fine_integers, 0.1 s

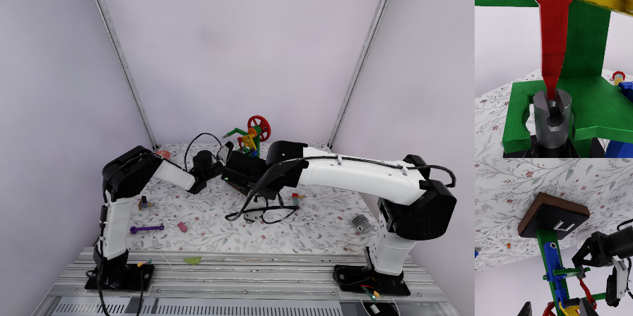R 195 -38 249, 66 8 -75, 14 97 22, 36. L 426 14 164, 61 -79 -6, -79 -61 0, 20. Camera -176 4 666, 77 2 -64, 1 -100 -2
19458,-3789,24908,2688,24153,2046,3604,42560,1357,16382,17361,-8499,16264,1953

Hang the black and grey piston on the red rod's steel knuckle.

19476,-3789,24930,2690,24141,2047,3696,43247,768,16371,17474,-8537,16167,0
